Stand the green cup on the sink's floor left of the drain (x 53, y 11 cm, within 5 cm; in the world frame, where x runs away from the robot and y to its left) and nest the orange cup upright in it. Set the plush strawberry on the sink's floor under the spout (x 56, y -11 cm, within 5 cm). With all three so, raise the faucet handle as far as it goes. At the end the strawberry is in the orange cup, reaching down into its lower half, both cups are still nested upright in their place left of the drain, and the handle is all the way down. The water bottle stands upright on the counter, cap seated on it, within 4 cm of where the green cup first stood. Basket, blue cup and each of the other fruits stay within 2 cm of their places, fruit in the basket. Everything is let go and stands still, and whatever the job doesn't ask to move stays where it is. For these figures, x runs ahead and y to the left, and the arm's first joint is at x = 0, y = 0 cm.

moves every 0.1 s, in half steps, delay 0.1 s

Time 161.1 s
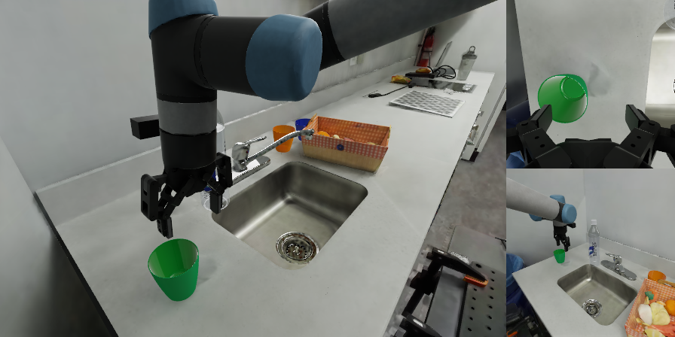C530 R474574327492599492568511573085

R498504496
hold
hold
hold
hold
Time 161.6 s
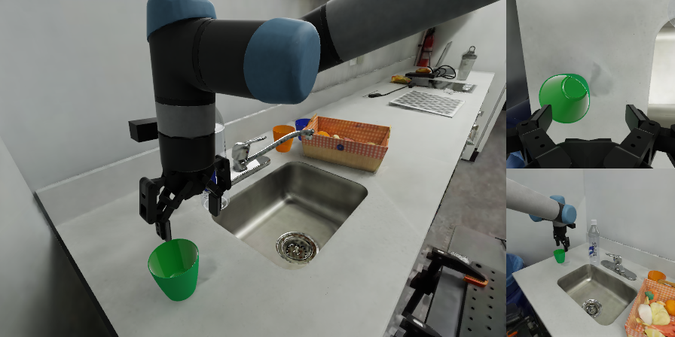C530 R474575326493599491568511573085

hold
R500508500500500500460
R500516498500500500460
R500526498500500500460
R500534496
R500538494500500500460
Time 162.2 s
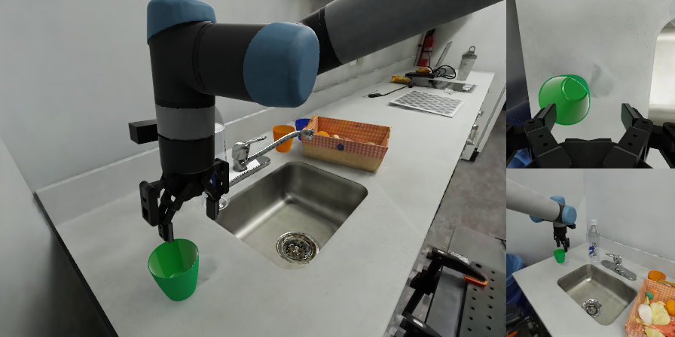C530 R473576326492599492568511573061

R500540494500500500463
R500542494500500500478
R500542494500500500479
R502538494500500498485
R502534494
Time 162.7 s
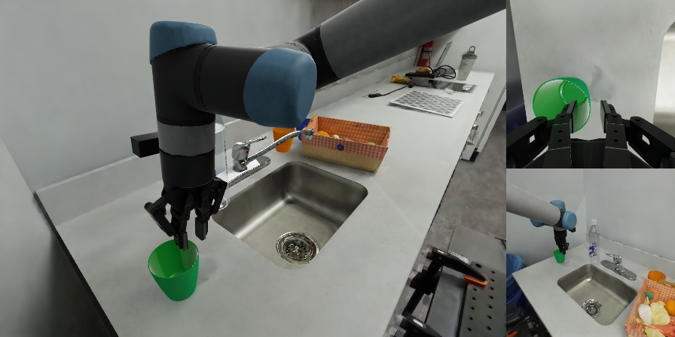C530 R473581326492599492568512573024

R502526496500500498476
R504518496500500498476
R504514498500500498476
R504510498
R510486503500500500485
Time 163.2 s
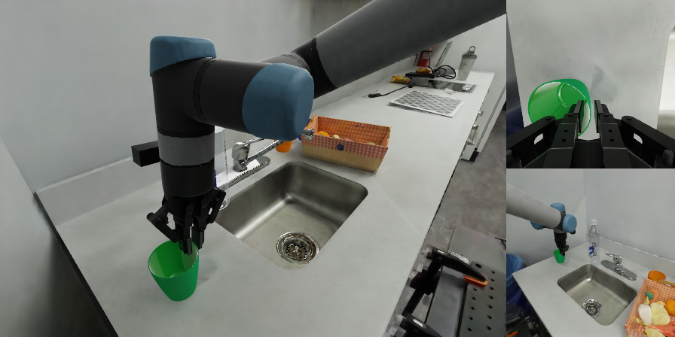C530 R473584325492599492568511573005

R514462505500500500495
R541436524500500500495
R566414544500500500495
R590398563
R608392573
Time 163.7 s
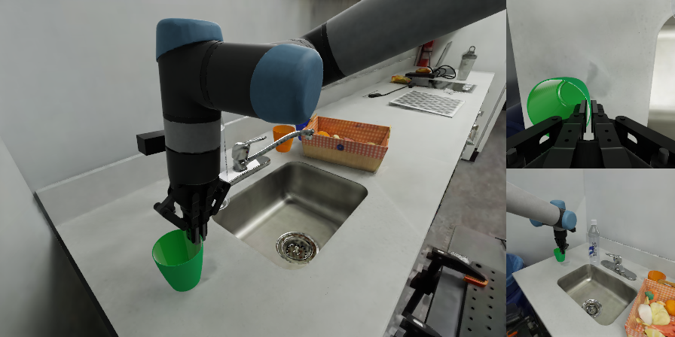C530 R478577328493599492567511573005

R622392575
R599416558
R603418556
R607416556
R617410561
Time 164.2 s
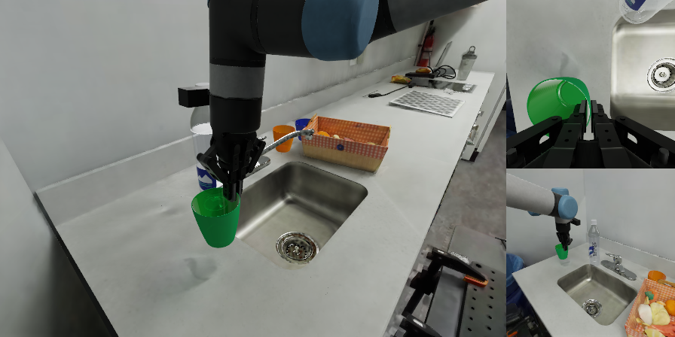C530 R493563338493599492567511573005

R611414557
R603420552
R576442537
R551462523
R531478512
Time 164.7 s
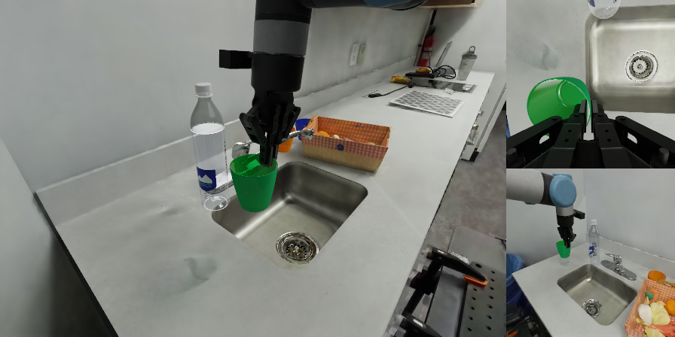C530 R507552346492599492567511573005

R518486505
R510492503
hold
hold
R496504498
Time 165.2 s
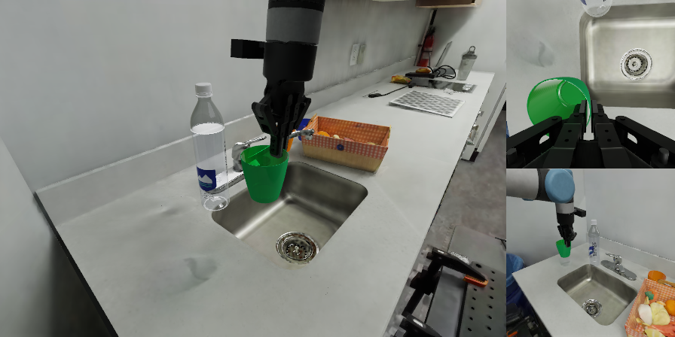C530 R510550347492599492568511573005

R494504498
R494504498
R494504498
R496504498
R498504498
R498502500
hold
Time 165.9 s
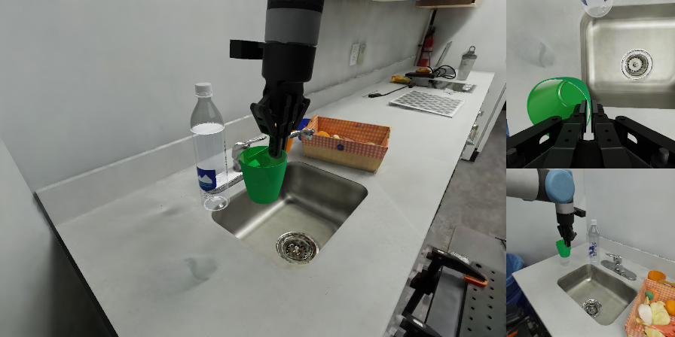C530 R509551346492599492568511573005

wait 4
R500510506
R495540522
R492584542
R490638564
R493688580
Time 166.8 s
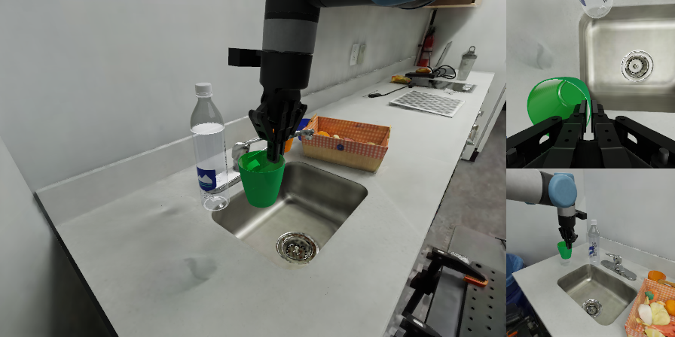C530 R508557349492599492567511573005

R503728586
R515754583
R518700561
R531702550
R540694538
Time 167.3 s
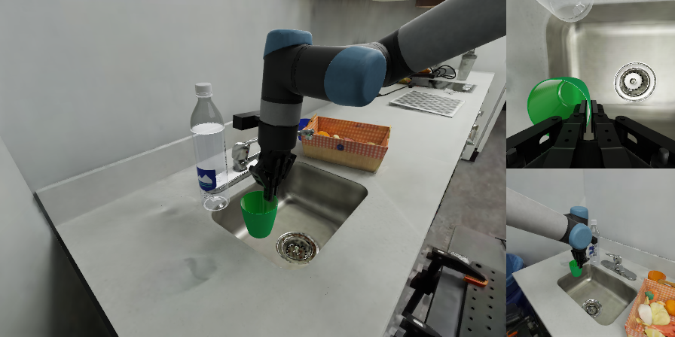C530 R508589361492599492567511573005

R546692531
R549674523
R541636514
R532590508
R522552503
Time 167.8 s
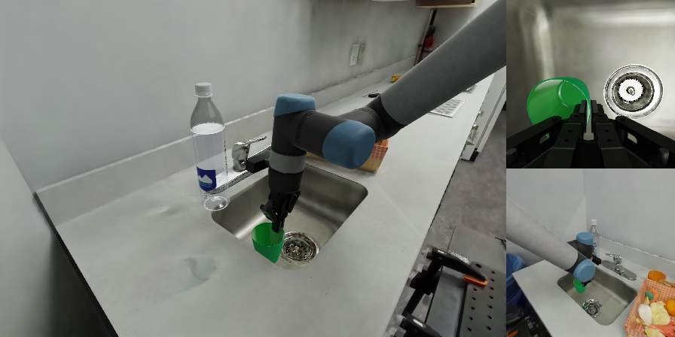C530 R514614364492599492567511573005

R514528503
R508514500
R506508502
R506504502
R504502502
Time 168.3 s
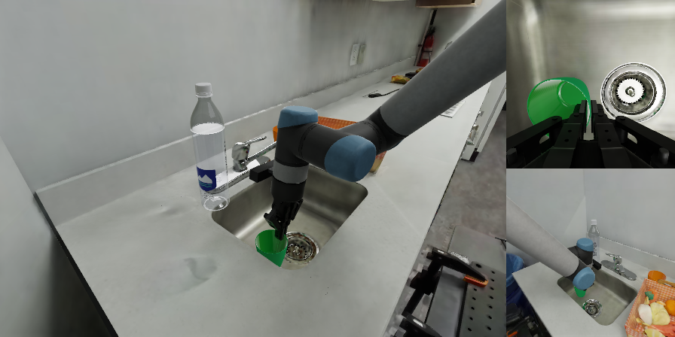C530 R515617364492599492567511573005

hold
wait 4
R500508498
R500516498
R500524498
R500528500
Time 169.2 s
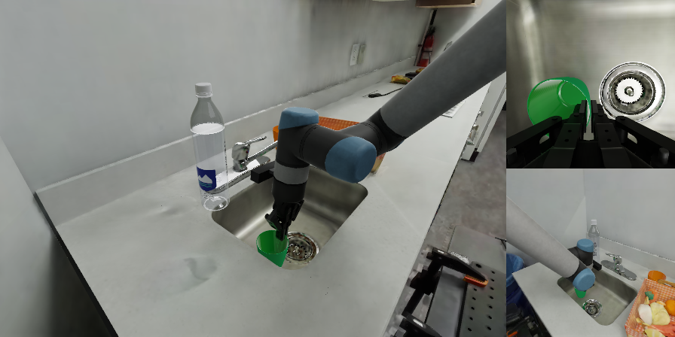C530 R516618365492599492568511573005

R500524500
R498520500
R500514500
R500510500
R500508500
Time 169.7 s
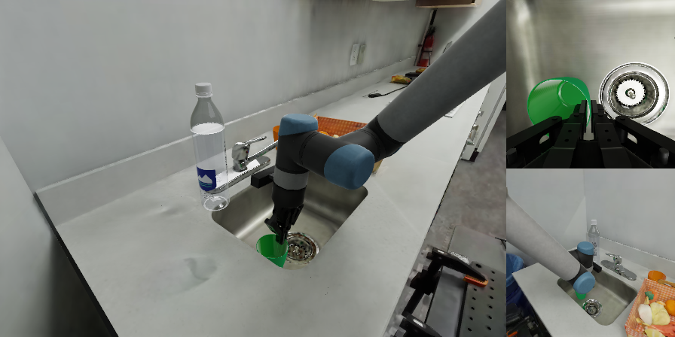C530 R516621365492599492568511573005

R500508500
R500508498500500500521
R500508498500500500521
R502484498500500500521
R504460498498500500521
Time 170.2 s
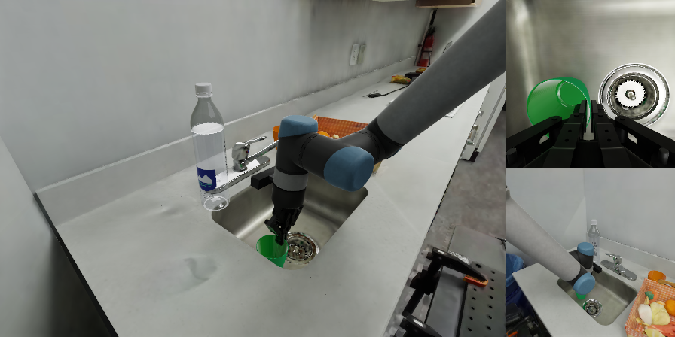C530 R516622365492599492568511573011

R509420511498500500515
R512386527
R515360545
R516344561
R516338573
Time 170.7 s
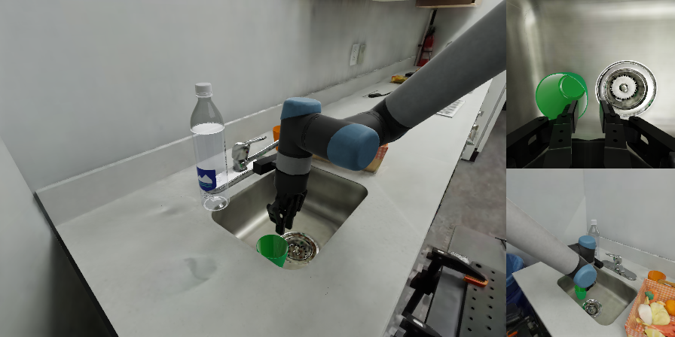C530 R518609368493599491568512573026

R512372561
R510372567
R505372576
R503362588
R500356600
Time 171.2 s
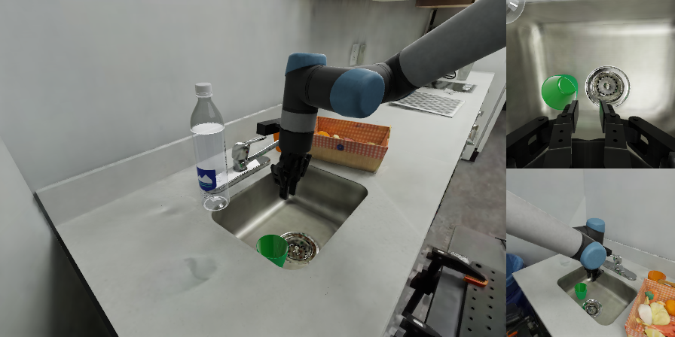C530 R520590378493599490568512573026

R499384580
R497382584
R497382588
R494372596
R494380594
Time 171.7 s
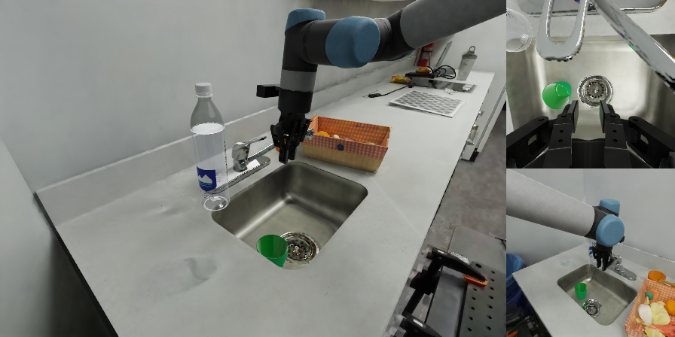C530 R520572391492599491568512573026

R495390586
R496420562
R498448540
R499470524
R499484512
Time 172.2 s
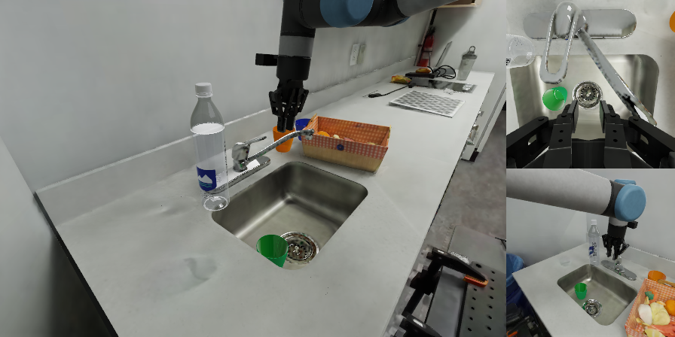C530 R519560401492599491568512573026

R500490508
R500494504
R500496502
R498498502
hold
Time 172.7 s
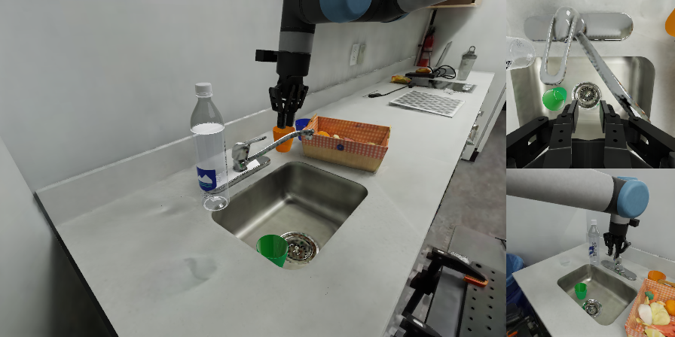C530 R519558402492599491568512573026

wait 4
R499502514
R501504554
R503512612
R514524677
R526540732
R542556769
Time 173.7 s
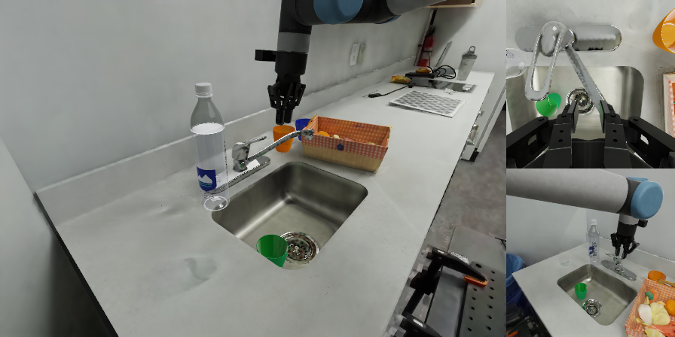C530 R519560417492599491568512573026

R539550715
R551560717
R560568704
R565570690
R559562654
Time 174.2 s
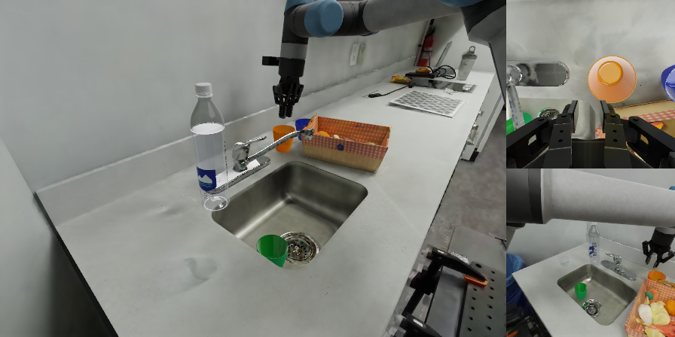C530 R526569451492599491568512573026

R544544605
R528528562
R516516533
R509508515
R506504508
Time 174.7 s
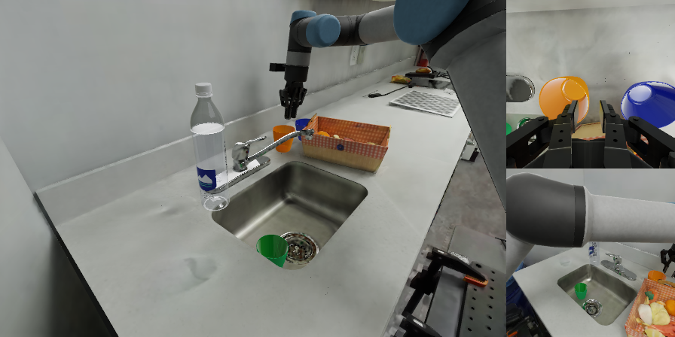C530 R531574464492599491568512573026

R504502502
hold
hold
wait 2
R501502488
R501506478
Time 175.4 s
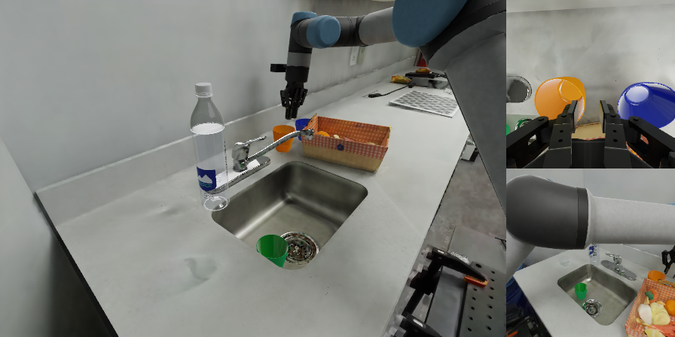C530 R532575465492599491568512573026

R499516478
R497522480
R495530486
R493534490
R492536492
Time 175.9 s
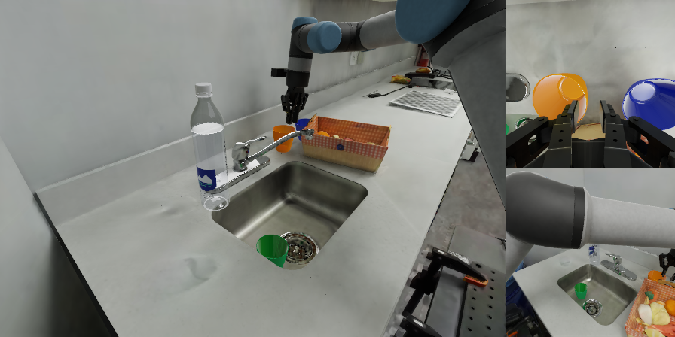C530 R532579462492599491568512572026

R490538493
R492534494
R492530494
R492522494500498500474
R492516496500498500474
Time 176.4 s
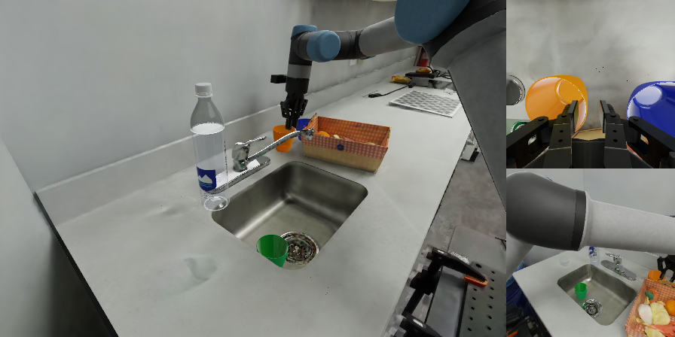C530 R532584462492599491568512573026

R492512496500498500474
R492510496
R493482490500500500484
R491456483
R487422453500500500495
